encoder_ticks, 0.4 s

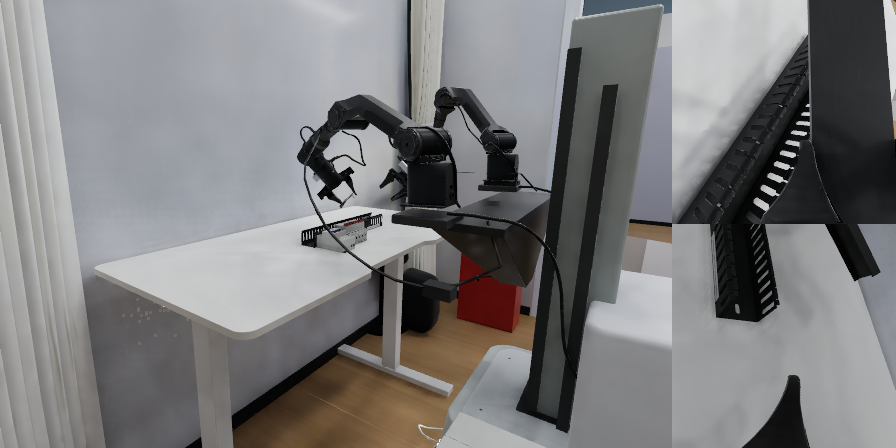R joints -26 135 -59 -86 -53 -24, 410 -316 117, 54 61 -57, 80 -16 58, 69. L joints -21 157 -127 -49 67 42, 423 -45 128, -22 -68 -70, -60 -47 65, 51. Camera -316 1052 314, 57 -79 -21, -81 -58 0
1750,3586,1374,1065,1440,1773,69,1808,3829,604,1491,2812,2524,51

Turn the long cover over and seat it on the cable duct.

1749,3586,1376,1064,1440,1773,70,1796,3865,552,1560,2829,2702,11
